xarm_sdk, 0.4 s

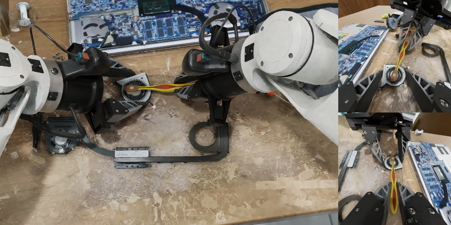R 472 -66 22, 28 55 -79, 96 -20 20, 12. L 488 15 10, 13 -75 -65, -98 -17 0, 53. Camera 106 19 790, 39 -7 -92, -17 -99 0
right.set_servo_cartesian([472.3, -66.1, 21.9, 165.7, -35.7, 86.8])
right.set_gripper_position(126)
left.set_servo_cartesian([487.7, 15.0, 9.6, -179.9, -49.5, -80.0])
left.set_gripper_position(543)

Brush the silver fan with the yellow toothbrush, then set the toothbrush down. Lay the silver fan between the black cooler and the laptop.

right.set_servo_cartesian([472.0, -71.2, 23.2, 165.8, -34.7, 86.8])
right.set_gripper_position(0)
left.set_gripper_position(376)
